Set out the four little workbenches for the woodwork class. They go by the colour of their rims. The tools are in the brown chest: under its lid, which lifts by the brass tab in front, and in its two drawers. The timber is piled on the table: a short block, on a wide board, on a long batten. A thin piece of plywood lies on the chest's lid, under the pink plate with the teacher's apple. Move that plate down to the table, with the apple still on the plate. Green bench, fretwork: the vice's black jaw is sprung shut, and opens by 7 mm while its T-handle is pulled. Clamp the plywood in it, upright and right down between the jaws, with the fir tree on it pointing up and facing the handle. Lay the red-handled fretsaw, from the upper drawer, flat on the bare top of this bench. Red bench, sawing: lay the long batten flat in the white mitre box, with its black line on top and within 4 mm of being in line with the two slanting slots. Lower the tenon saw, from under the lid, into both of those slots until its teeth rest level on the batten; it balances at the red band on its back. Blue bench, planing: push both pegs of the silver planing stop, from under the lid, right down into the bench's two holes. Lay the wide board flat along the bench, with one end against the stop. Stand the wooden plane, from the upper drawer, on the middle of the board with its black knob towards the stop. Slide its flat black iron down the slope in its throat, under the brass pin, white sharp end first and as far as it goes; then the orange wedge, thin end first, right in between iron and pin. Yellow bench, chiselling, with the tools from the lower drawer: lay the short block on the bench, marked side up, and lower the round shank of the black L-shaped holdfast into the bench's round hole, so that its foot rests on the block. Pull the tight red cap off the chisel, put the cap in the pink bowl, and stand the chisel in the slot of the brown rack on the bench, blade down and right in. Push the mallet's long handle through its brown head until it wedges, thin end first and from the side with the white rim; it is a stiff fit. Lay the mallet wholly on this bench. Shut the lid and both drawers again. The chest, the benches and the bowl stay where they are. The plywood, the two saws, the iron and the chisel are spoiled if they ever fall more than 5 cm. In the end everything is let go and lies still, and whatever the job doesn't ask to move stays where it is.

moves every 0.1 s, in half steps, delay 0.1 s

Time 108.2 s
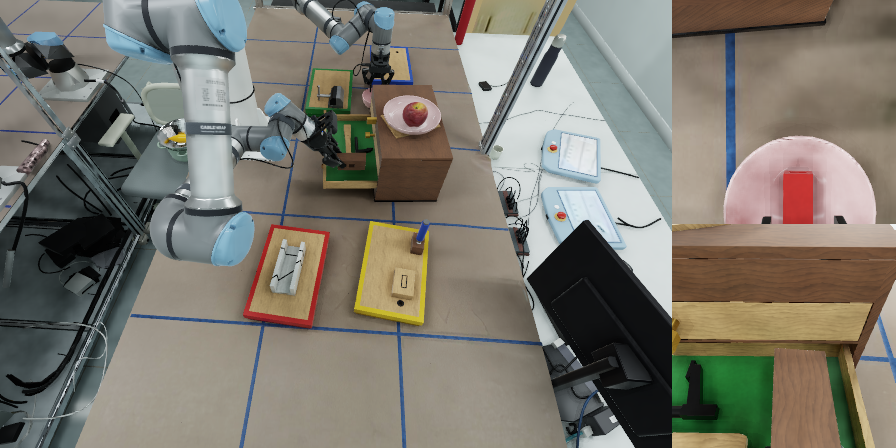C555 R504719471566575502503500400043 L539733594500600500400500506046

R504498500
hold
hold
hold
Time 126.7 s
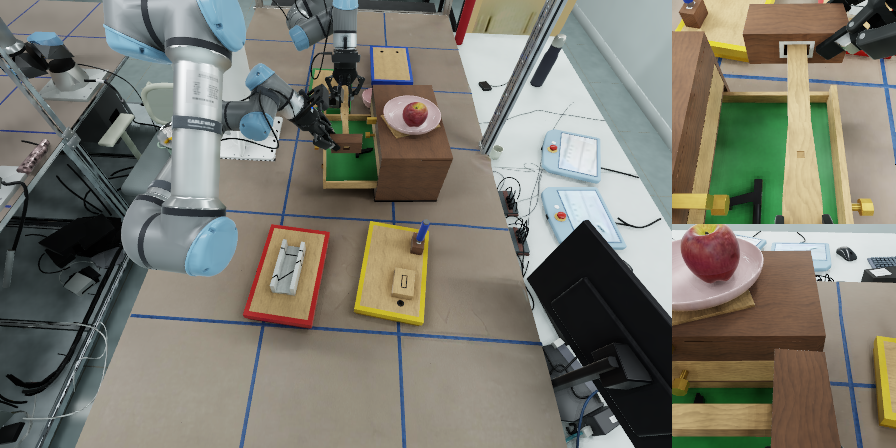C555 R498690461567574503503502400043 L502689505501589455400500498028

L500502462
L502502460
L502502458
L502502462
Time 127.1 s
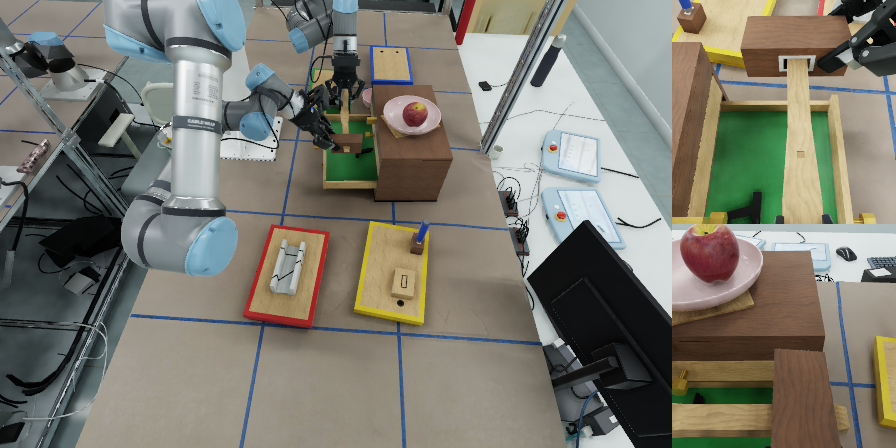C555 R498690461567574503503501400043 L502689501501589455400500498028

L500500458
L500500456
L500500460
L500502458
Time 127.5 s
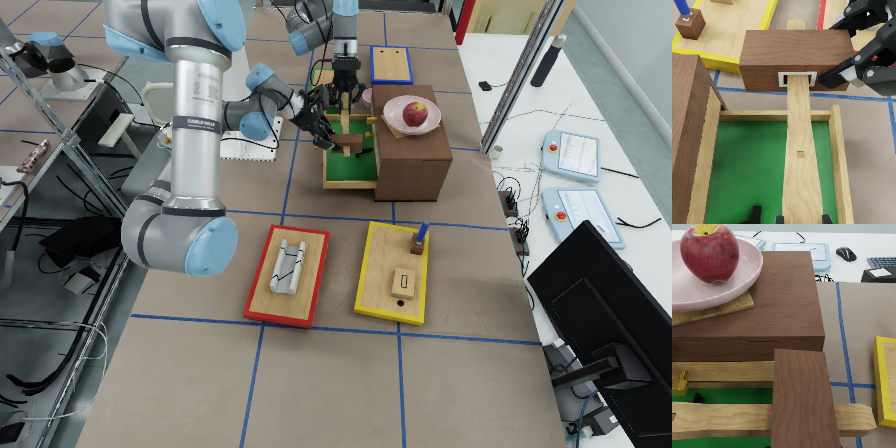C555 R498690460567574503503501400043 L502689496501589455400500498028

L500502458
L500502462
L502502460
L502502458
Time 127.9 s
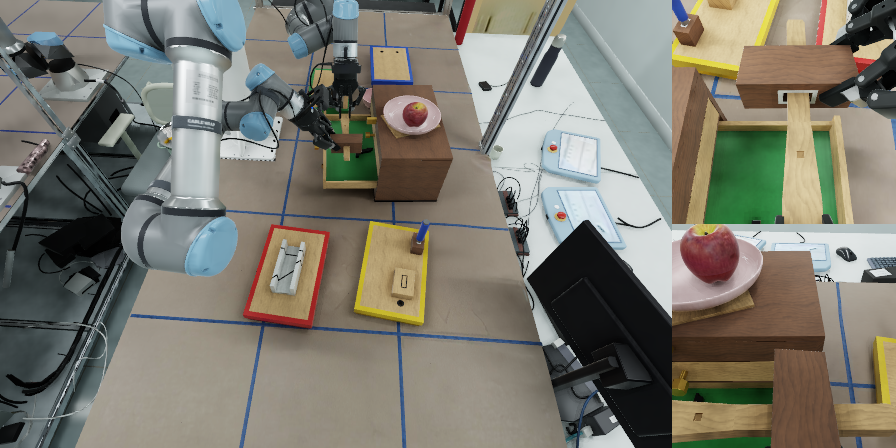C555 R498690461567574503503501400043 L503689491501589455400500498028

L502502462
L502502460
L500502458
L500502462
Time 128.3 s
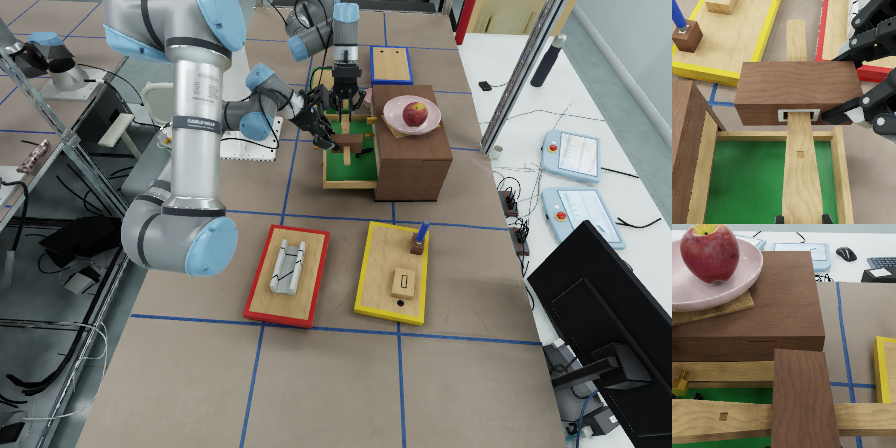C555 R498690461567574503503501400043 L503689486501589455400500498028

L500502462
L500502462
L500502464
L500500470
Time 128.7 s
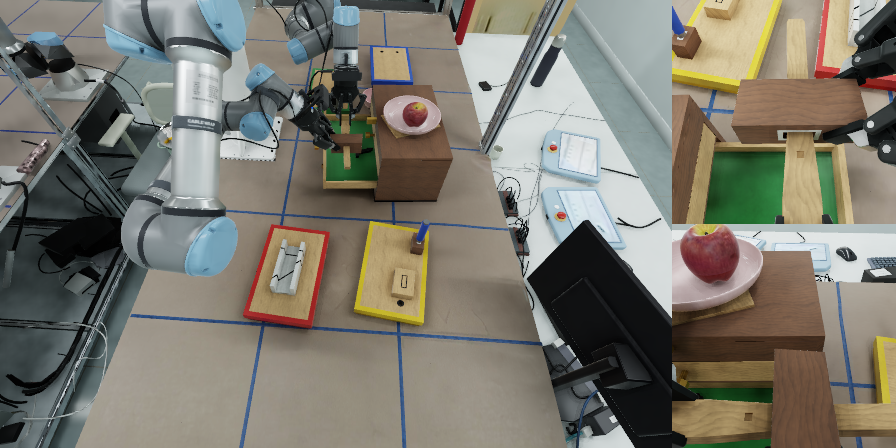C555 R498690461567574503503501400043 L503689482501589455400500498028

L501500472
L501500474
L501502474
L501502476
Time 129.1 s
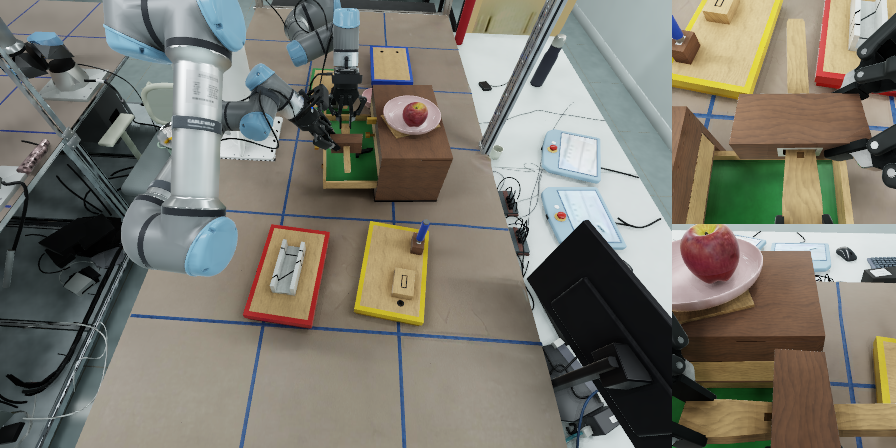C555 R498690461567574503503501400043 L503689478501589455400500498028

L501502478
L499502480
L499502482
L499502484
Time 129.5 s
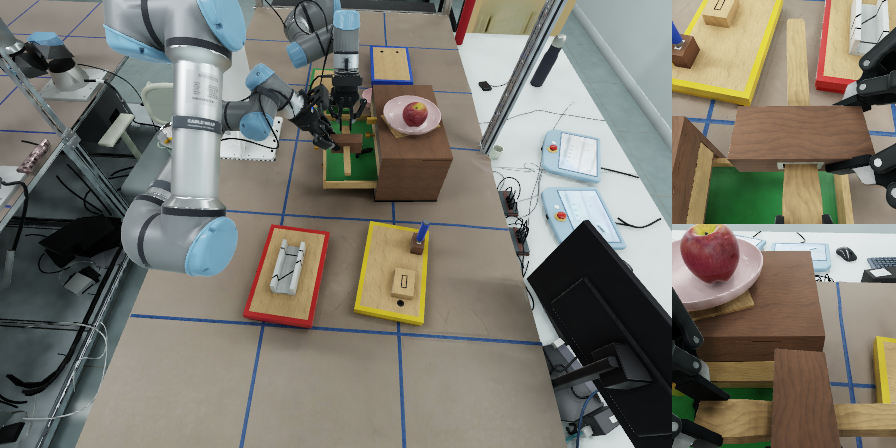C555 R498690461567574503503501400043 L503689476501589455400500498028

L499502484
L499502486
L499502488
L499502490
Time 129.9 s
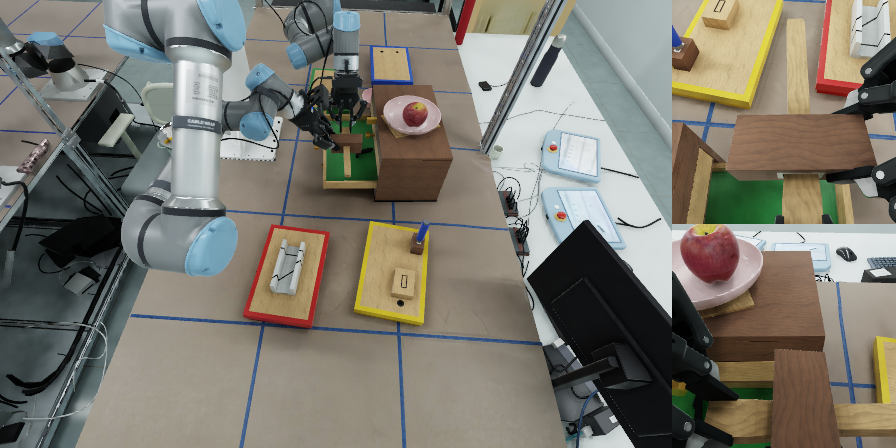C555 R498690461567574503503501400043 L503689474501589455400500498028

L500502492
L500502492
L500502492
L500502492
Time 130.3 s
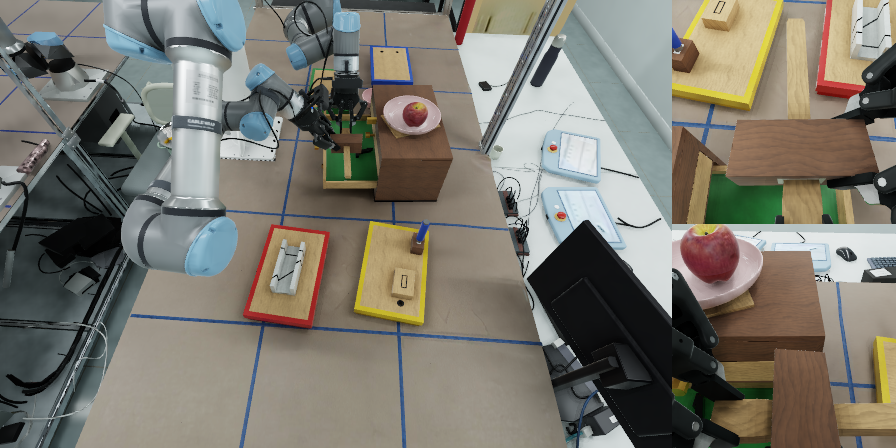C555 R498690461567574503503501400043 L503689473501589455400500498028

L499502490
L499502490
L499500490
L499500490
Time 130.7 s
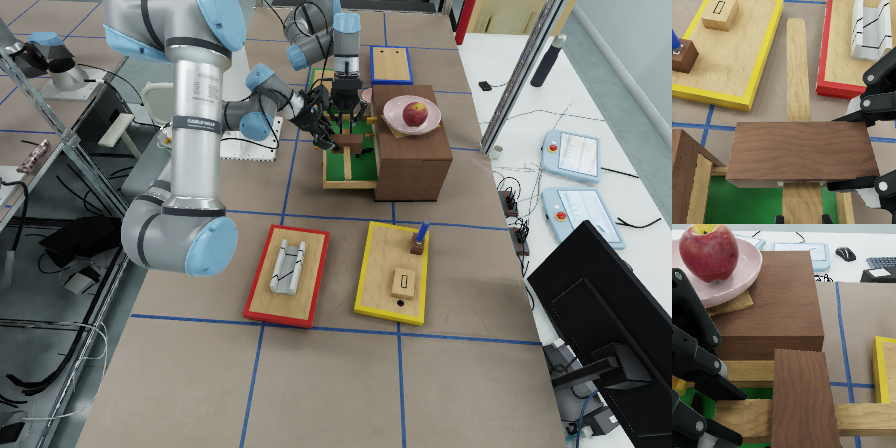C555 R498690460567574503503501400043 L503689472501589455400500498028

L499500490
L499498488
R498500504 L499498488
R498500504 L497498488
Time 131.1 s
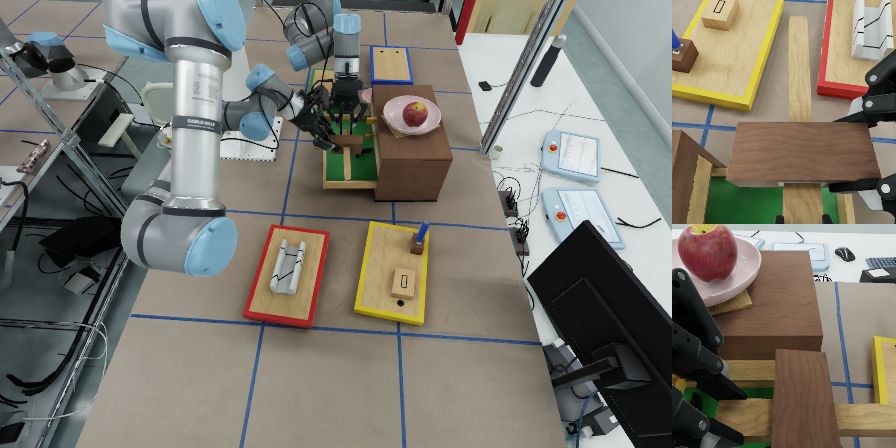C555 R498690460567574502503501400043 L503690472501589455400500498028

R498498504 L497496490
R498498506 L495496490
R498498506 L496496492
R498498506 L496496492
R498498506 L496496492
R498498506 L496496492
R498498506 L496496492
R498498506 L496496492
R498498506 L496496494
R498498506 L496496494
R498498506 L496496494
R498498506 L496496494
R498498506 L498498496
R498498506 L500500500
R498498506
R498498506
R498498506 L498500500500500500518
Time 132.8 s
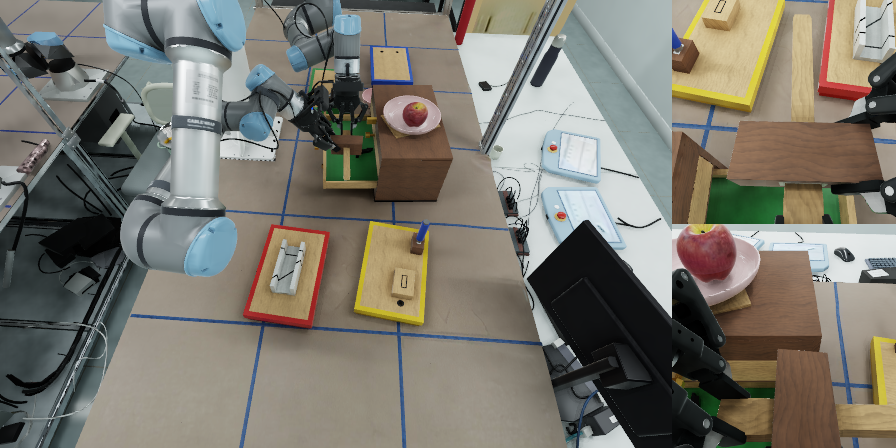C555 R498690460567574502502500400043 L504690471501589455400500498028

R498498506 L498500500500500500518
R498498506 L500500500500500500518
R498498506 L500500500500500500518
R498500504 L500500500500500500515
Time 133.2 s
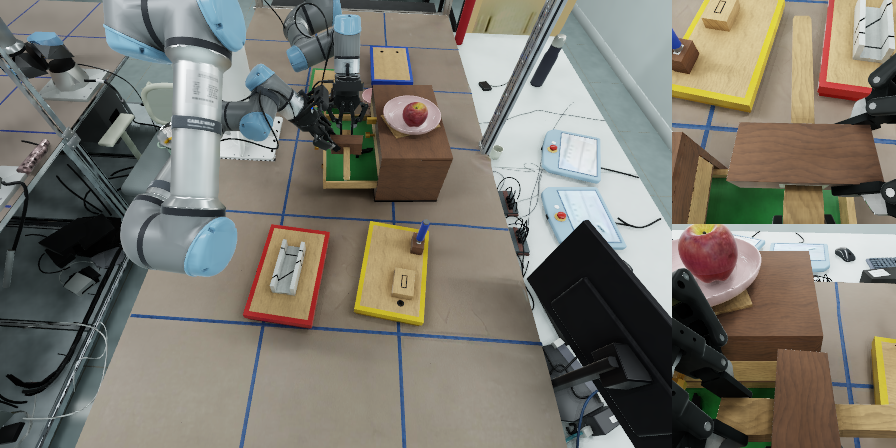C555 R498690460567574503503501400043 L504690471501589455400500498039

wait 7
L498492506
L499482510
L499472516
L501466520
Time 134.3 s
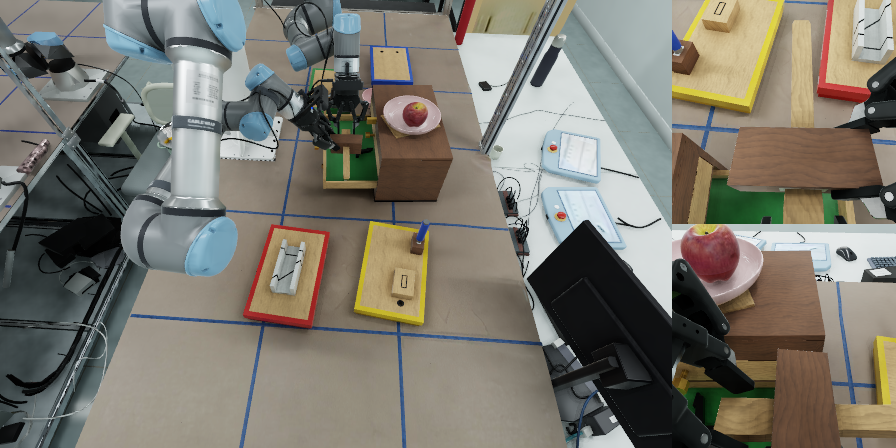C555 R498690461567574503503502400043 L503689471501589455400500498046

L503468520
L505468522
L503468522
L505476518
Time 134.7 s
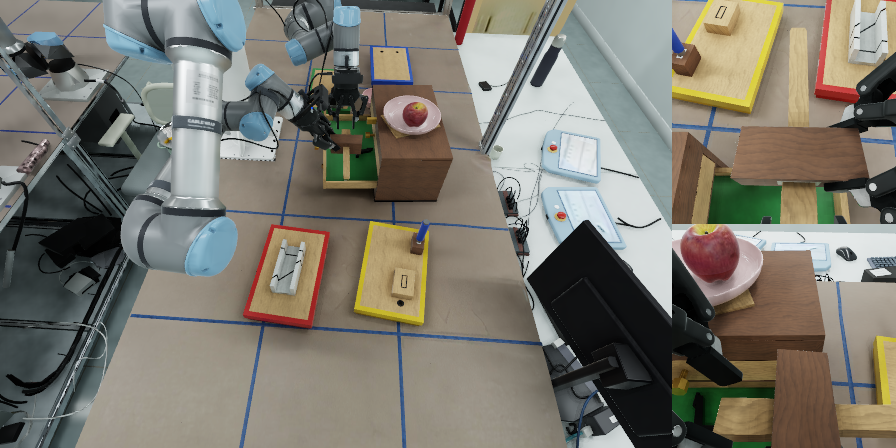C555 R498690461567574503503502400043 L503685473501589455400500498046

L505482514
L505490510502500500489
L504496506502500500489
L504500506502500500489
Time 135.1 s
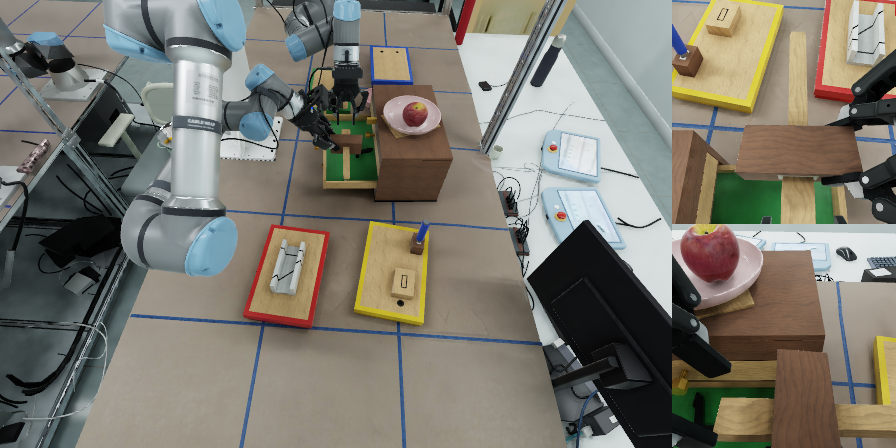C555 R498690461567574503503502400043 L503682475501589455400500498046

L504500504
L504498502
hold
hold
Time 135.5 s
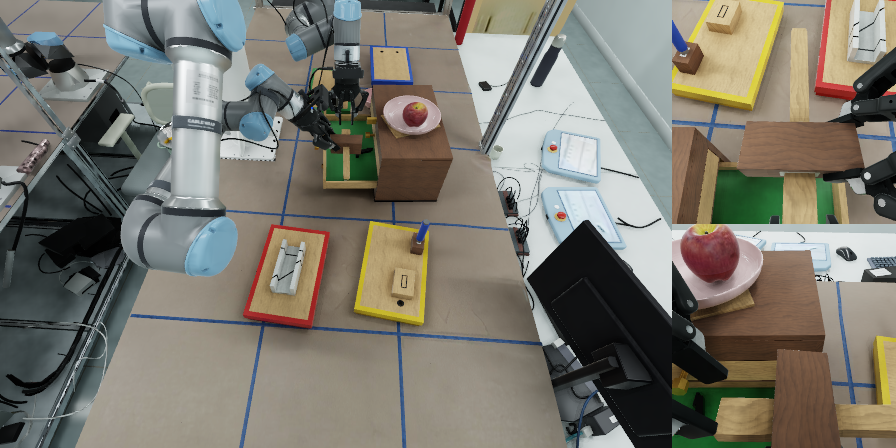C555 R498690461567574503503502400043 L503682475501590456400500498035

hold
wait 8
R510510491500502500490
R536534462498506500490
R574570416498512500490
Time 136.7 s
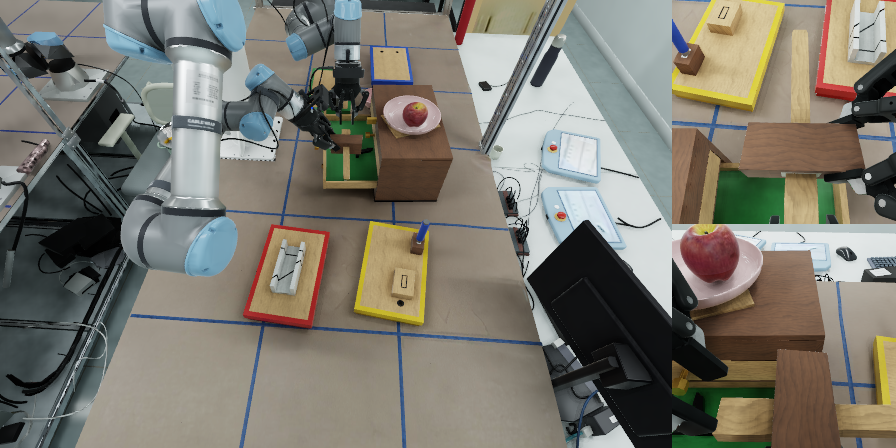C555 R498690460567574503503502400043 L504682475501590456400500498035

R612604354496518500490
R645630288496524500490
R620606315498520500490
R626608269500522500490
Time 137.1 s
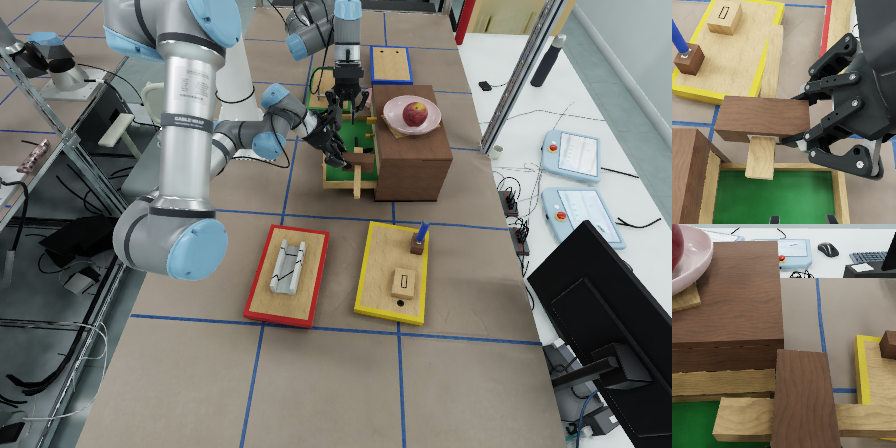C555 R510701446567574498496500400043 L504682475501590456400500498035

R589574321500516500490
R590576279500518500490
R585570251502518500490
R563554294502516500490
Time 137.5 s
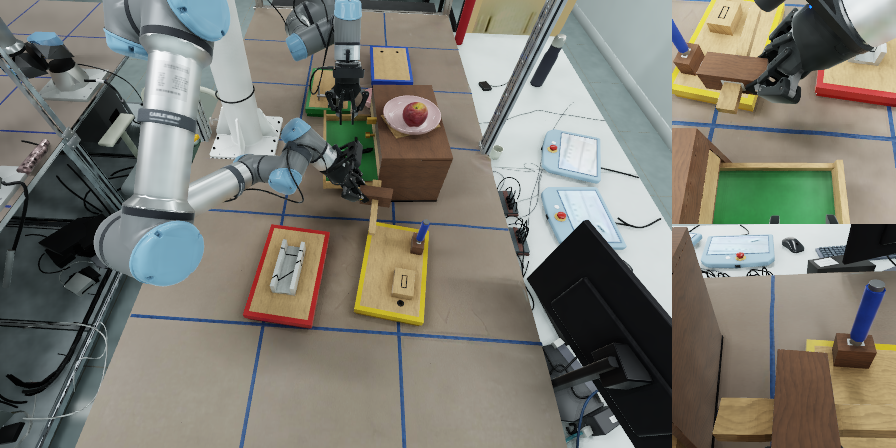C555 R523712422567574492488500401043 L504682475501590456400500498035

R553546295502514500490
R535532334502512500490
R522522381502508500490
R512514423
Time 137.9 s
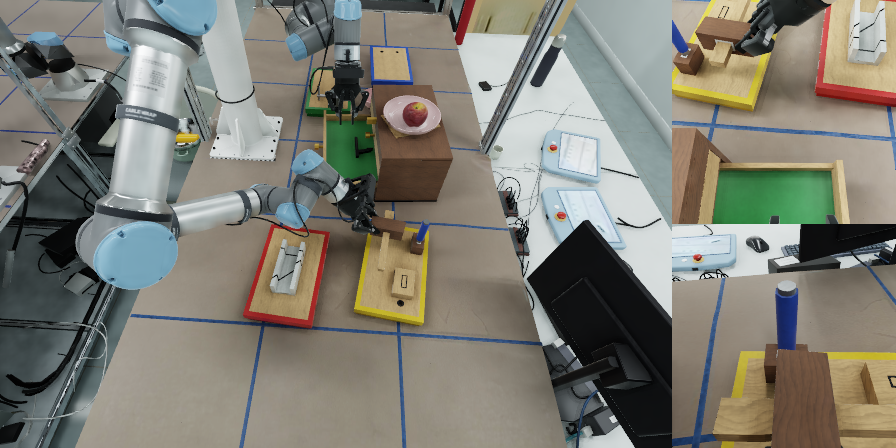C555 R530717398566574489482501402043 L504682475501590456400500498035

R506508458
R501504478
R499502488
R500500494
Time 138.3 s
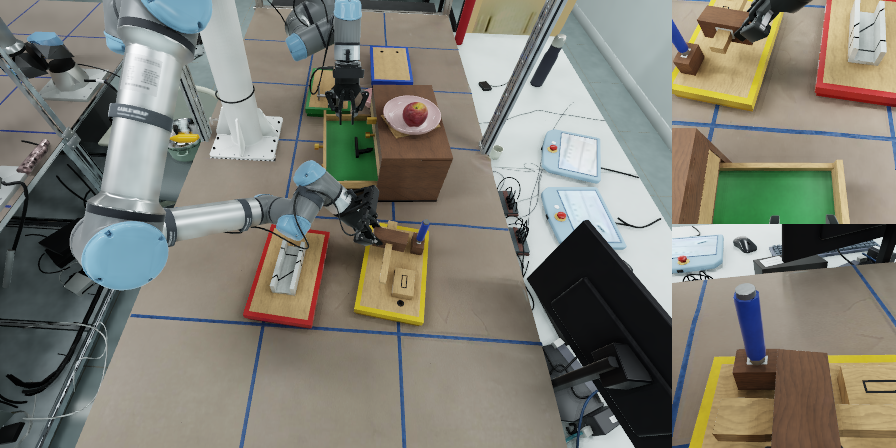C555 R531719391566574488480502402043 L504682475501590456400500498035

hold
hold
hold
R500500504
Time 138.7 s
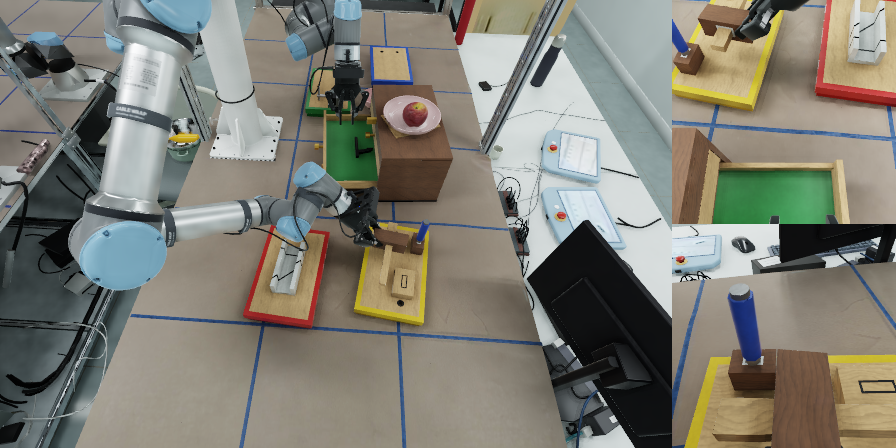C555 R531719390566574488480502402043 L504682475501590456400500498035

hold
hold
R500500504
R500500504
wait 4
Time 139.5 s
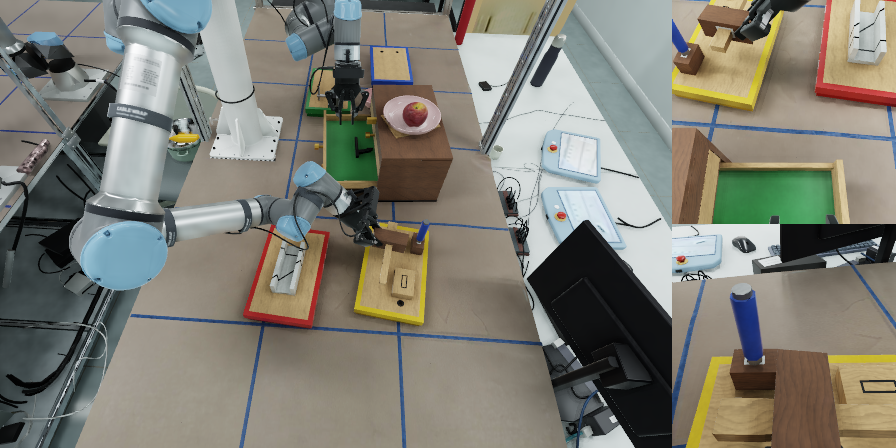C555 R531719390566574488480502402043 L504682475501590456400500498035

hold
R500510500
R500518500
R500530500
R498538498500498498490
R498534498
R498534498
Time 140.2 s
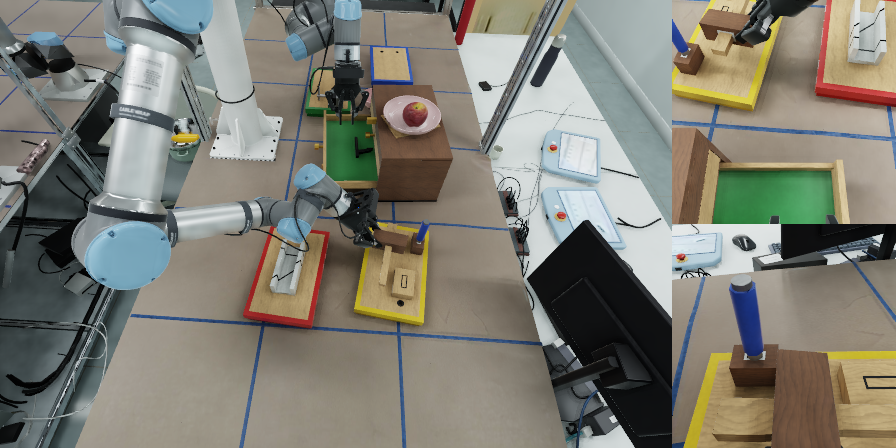C555 R531722391566574488481502402043 L504682475501590456400500498035

R500534498
R500534498
R500534500502498500490
R500532500
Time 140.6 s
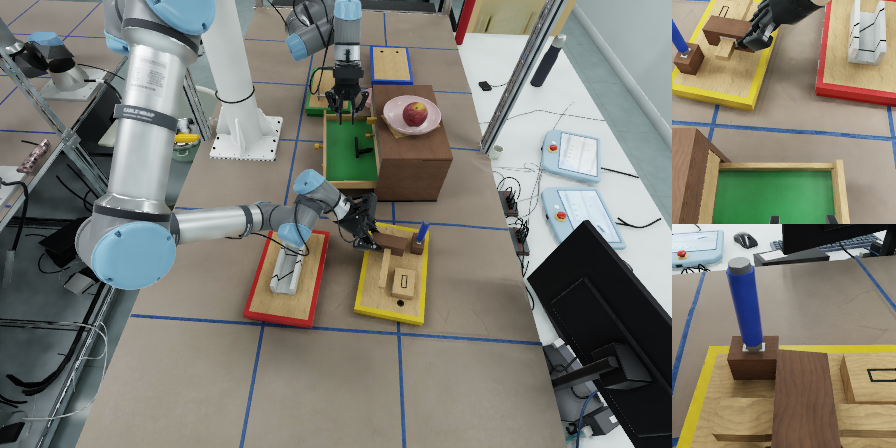C555 R531726390567574489481502402043 L504682475501590456400500498035

R500528500
R500526498
R500520498
R500520498
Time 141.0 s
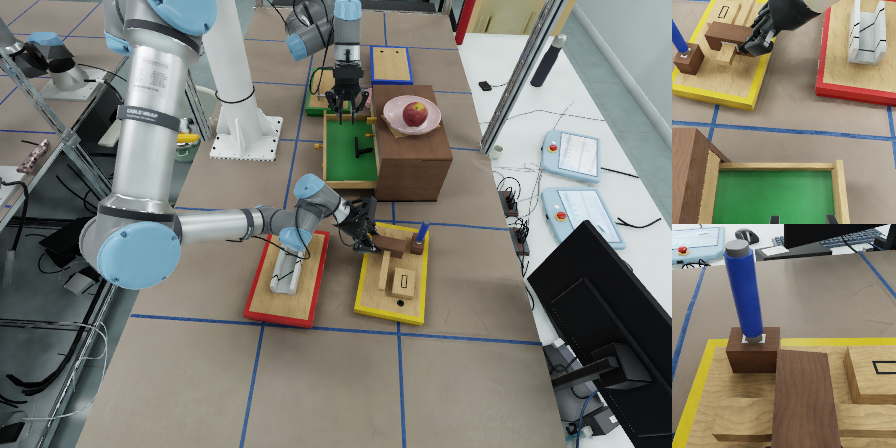C555 R531729391567574490482503402043 L504682475501590456400500498035

R500518498500500498490
R500518498
R500516498
R500516500
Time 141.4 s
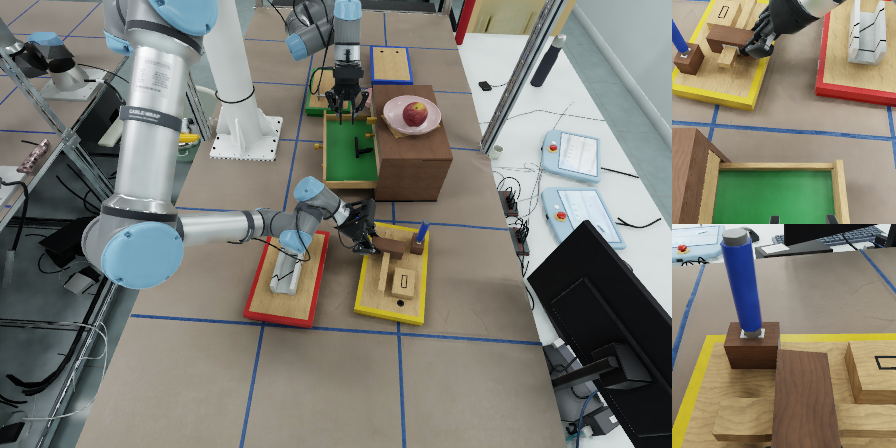C555 R531731391567573490482503402043 L504682475501590456400500498035

R498514500
R498512500
R498512498
R500510498
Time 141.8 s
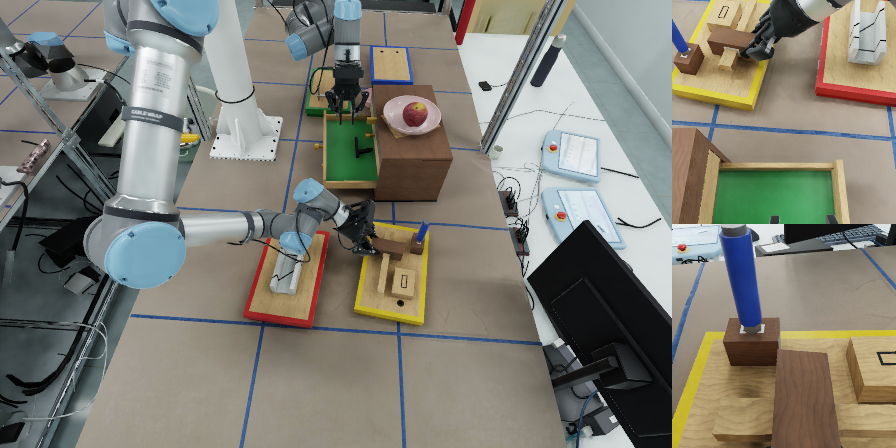C555 R531733391568573490482503402043 L504682475501590456400500498035

R500508498500498500490
R500508498
R500508498
R500510498
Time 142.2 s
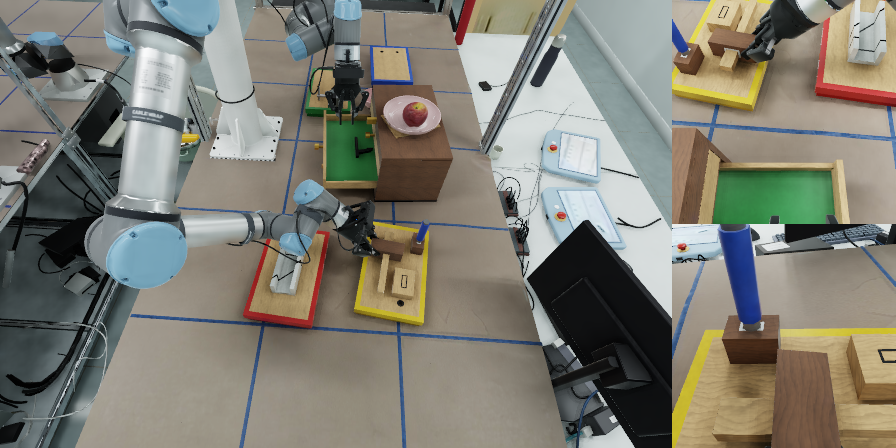C555 R531734391568573490482503402043 L504682475501590456400500498035

R500510500
R500510500
R500510500
R500510498
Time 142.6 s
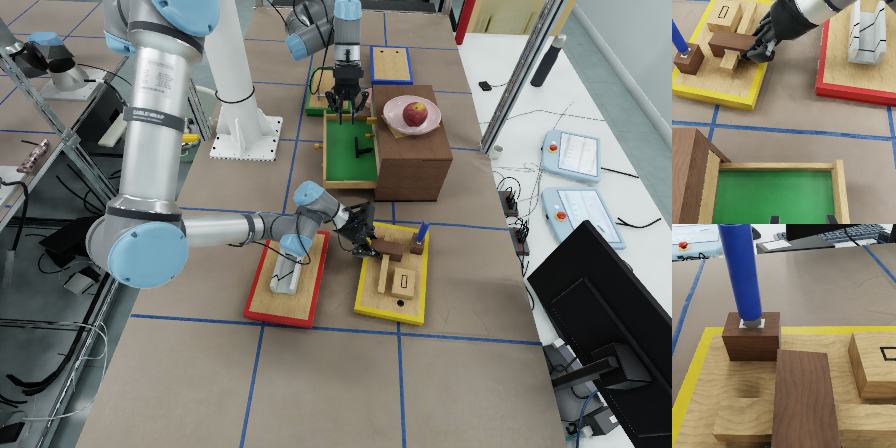C555 R531735391568573491483503402043 L504682475501590456400500498035

R500510498
R500508498
R500506498
R500504498
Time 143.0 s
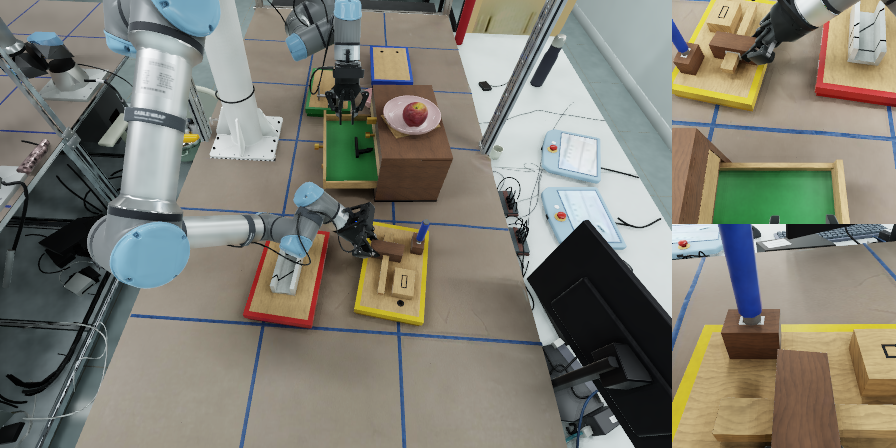C555 R531736391568573491483503401043 L504682475501590456400500498035

hold
hold
hold
R498502498500500500518
R498502500500500500518
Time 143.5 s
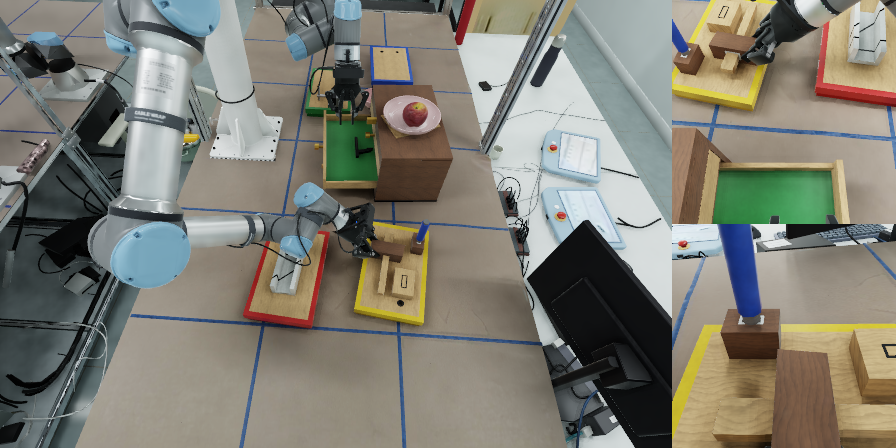C555 R531736391568573491483503401043 L504682475501590456400500498035

R498502500500500500518
R498500500500500500518
R498500500500500500515
hold
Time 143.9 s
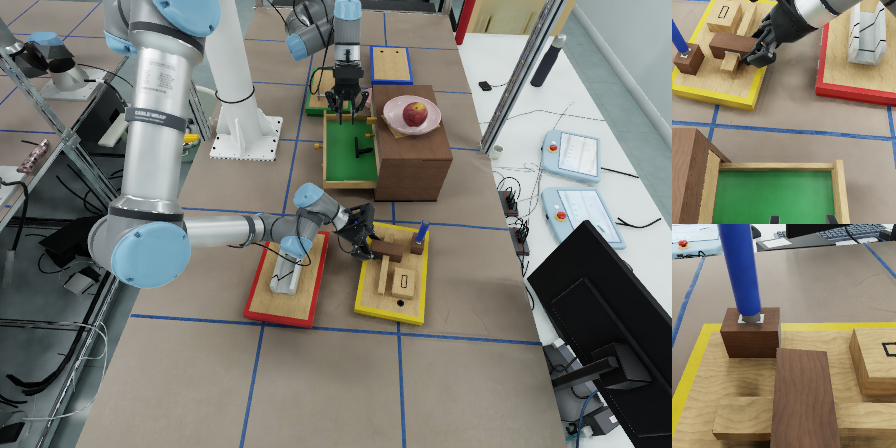C555 R531736391568573491483503401061 L504682475501590456400500498035

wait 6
R494492500
R486484501
R478478501
R472472503
R474474503
